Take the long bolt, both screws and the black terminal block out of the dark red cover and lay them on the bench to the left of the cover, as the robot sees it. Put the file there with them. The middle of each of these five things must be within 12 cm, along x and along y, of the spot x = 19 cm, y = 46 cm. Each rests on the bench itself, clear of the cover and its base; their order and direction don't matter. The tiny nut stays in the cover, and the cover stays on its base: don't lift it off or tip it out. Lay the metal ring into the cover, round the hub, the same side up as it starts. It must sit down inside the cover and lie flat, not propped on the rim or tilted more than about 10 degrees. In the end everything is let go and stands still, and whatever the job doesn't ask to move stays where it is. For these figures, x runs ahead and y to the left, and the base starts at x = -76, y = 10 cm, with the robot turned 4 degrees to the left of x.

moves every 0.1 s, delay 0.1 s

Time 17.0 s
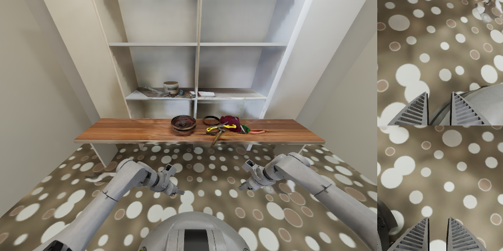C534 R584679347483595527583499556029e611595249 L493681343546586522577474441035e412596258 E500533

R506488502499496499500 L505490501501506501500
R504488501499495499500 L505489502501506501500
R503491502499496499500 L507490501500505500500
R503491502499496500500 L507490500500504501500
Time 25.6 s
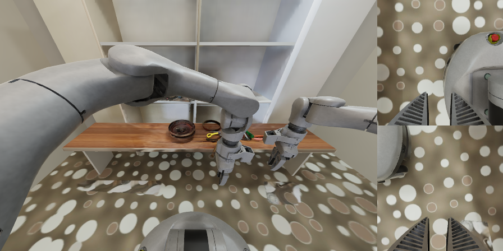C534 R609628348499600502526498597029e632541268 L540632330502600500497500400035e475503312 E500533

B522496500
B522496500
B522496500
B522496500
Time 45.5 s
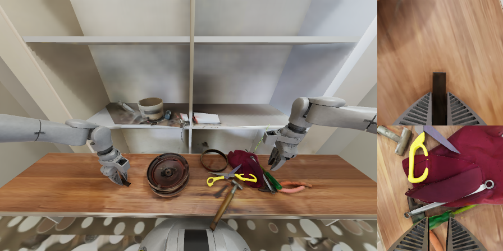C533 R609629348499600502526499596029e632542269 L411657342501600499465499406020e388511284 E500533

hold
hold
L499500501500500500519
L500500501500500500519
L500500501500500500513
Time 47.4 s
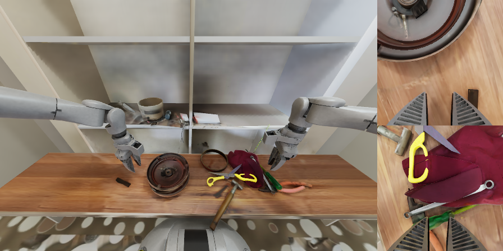C533 R609629348499600502526499596029e632542269 L436635357504600503467504406037e398499292 E500533

L569449492497502502500e538462515
L552462484497502503500e532470509
L530478486498501503500e521481505
L511491492e510492502
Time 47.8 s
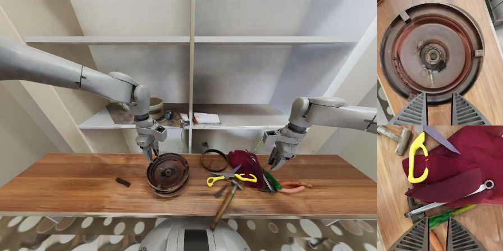C533 R609629348499600502526499596029e632542269 L458620353503600500465501406037e409488297 E500533

L501498497
L499499498
L499499498
L499499498
L499499498
L499499498
hold
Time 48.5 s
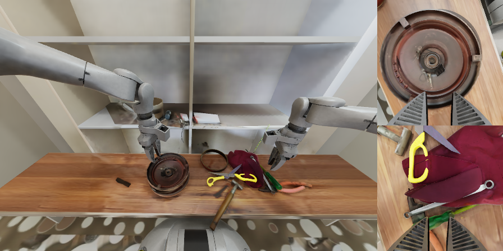C533 R609629348499600502526499596029e632542269 L460619352502600500465500406037e411487297 E500533

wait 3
B497499500
B492499500
B487499500
B482499500
B479499500
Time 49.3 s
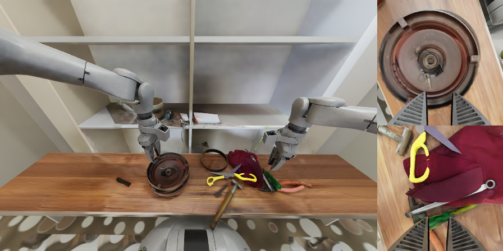C533 R609629347499600502526499596029e632542268 L459619351502600499465500406037e411486296 E500533

B478499500
B483499500
B488499500
B492499500
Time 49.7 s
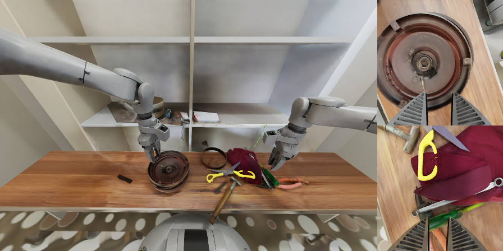C534 R609626346499600502527499596029e632538267 L460615351502600499465500406037e411483296 E500533

hold
hold
hold
hold
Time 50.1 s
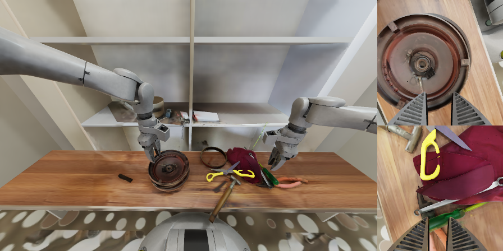C533 R605627351499600502526499597029e628539272 L455616354502600499465500406037e410485301 E500533

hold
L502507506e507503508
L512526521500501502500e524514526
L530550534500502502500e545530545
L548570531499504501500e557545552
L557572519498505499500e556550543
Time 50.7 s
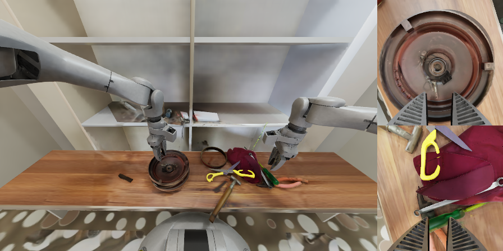C533 R605626351499600502526498597029e628539272 L463627365500600501465501406037e418490309 E500533

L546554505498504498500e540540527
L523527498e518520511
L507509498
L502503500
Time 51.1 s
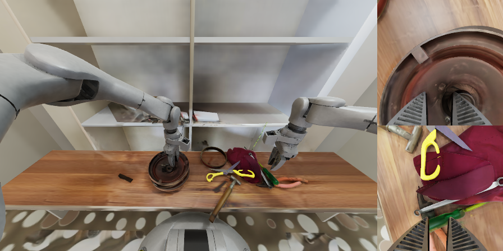C533 R605626351499600502526498597029e628539272 L477644368501600499461500408037e432502319 E500533

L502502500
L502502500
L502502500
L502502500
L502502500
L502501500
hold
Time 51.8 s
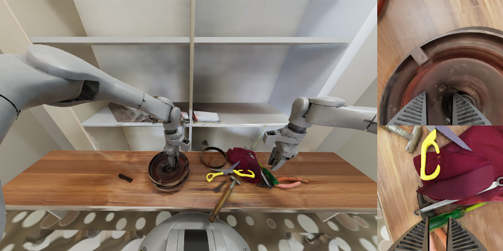C533 R605626351499600502526498597029e628539272 L477644367501600499461500408037e431502319 E500533

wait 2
L482488502500496501500e490490495
L453464500500489501500e470472481
L446457498500487500500e463467476
L470471502501493499500e478480484
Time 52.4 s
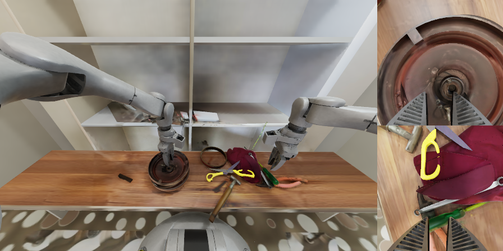C533 R605627351499600502526499597029e628539272 L465635367501600499471499404037e426497315 E500533

L491489502
L498498499
L498500498
L498500498
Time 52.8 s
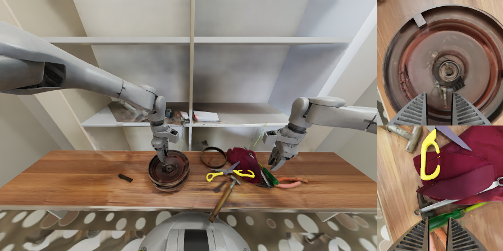C533 R605627351499600502526499597029e628539272 L463632368502600500472500404037e422494313 E500533

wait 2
L510512493500505501500e508505505
L533535481500516501500e521515514
L540543476500519500500e525519516
L524526482499511500500e515512509
